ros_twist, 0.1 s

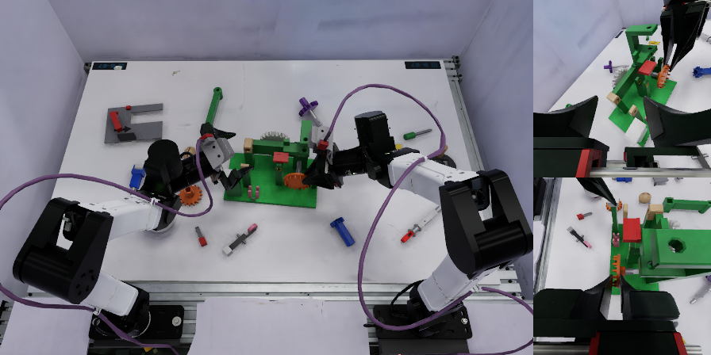R 310 -68 111, 10 91 -41, 99 -12 -2, 13. L 349 81 168, 54 -84 -10, -81 -49 -32, 84. Camera -155 3 955, 48 2 -88, 0 -100 -2

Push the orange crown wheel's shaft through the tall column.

right_twist: {linear: {x: 0.000, y: 0.000, z: 0.004}, angular: {x: 0.02, y: -0.01, z: 0.04}}
right_gripper: {position: 0.000}
left_twist: {linear: {x: 0.004, y: 0.001, z: 0.004}, angular: {x: 0.00, y: 0.01, z: -0.03}}
left_gripper: {position: 0.084}
